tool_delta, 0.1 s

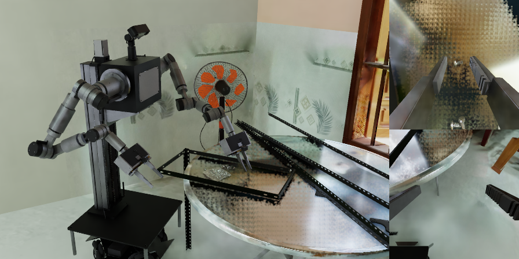R -164 743 1412, 73 63 -28, -33 -3 -94, 92. L 257 809 1665, 41 82 -41, -70 0 -71, 32. Camera 845, 0 34 94, 100 0 0

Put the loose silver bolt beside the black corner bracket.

R503502499500500500500 L499500506500500501501
